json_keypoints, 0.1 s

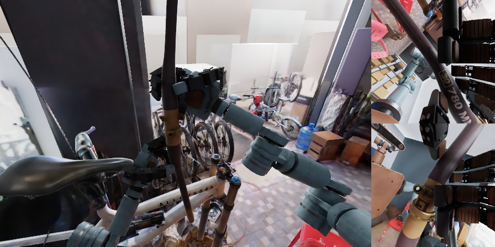R 381 -60 1616, -70 71 -1, -71 -70 4, 29, tips -73 -76 106, -77 -117 114, -51 -121 109, -14 -81 61, 5 -92 53. L 388 -82 1414, -59 -81 0, 76 -56 32, 28, tips -72 79 103, -75 123 111, -47 120 105, -12 82 60, 8 92 53. Base. Head -15 25. Camera 43 -13 1697, 87 -23 -44, -26 -96 -1
{"right": {"points": [465.8, -145.5, 1616.4, 398.6, -43.2, 1614.7, 364.1, -77.3, 1616.7], "thumb": [-73.4, -76.0, 105.8], "index": [-76.6, -117.1, 113.8], "middle": [-51.1, -121.1, 109.0], "ring": [-14.1, -81.4, 61.1], "little": [5.4, -92.0, 53.3]}, "left": {"points": [458.7, 14.9, 1413.9, 406.3, -95.4, 1421.7, 369.5, -68.6, 1406.2], "thumb": [-72.1, 79.3, 103.2], "index": [-75.4, 123.3, 111.4], "middle": [-47.3, 120.1, 105.0], "ring": [-12.0, 81.8, 59.9], "little": [8.2, 91.7, 52.7]}, "base": [0.0, 0.0, 0.000], "head": [-0.262, 0.440]}

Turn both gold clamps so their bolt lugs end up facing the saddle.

{"right": {"points": [465.9, -145.6, 1616.4, 388.5, -53.3, 1615.4, 374.3, -67.4, 1616.3], "index": [-76.5, -116.8, 113.7], "middle": [-51.0, -121.0, 109.0], "ring": [-14.1, -81.6, 61.5], "little": [5.4, -91.8, 52.8]}, "left": {"points": [458.9, 14.9, 1413.9, 408.3, -96.7, 1422.3, 367.9, -67.3, 1405.4], "thumb": [-72.9, 80.0, 102.8], "index": [-75.5, 123.4, 111.5], "middle": [-49.5, 126.2, 107.7], "little": [8.2, 91.9, 53.4]}}
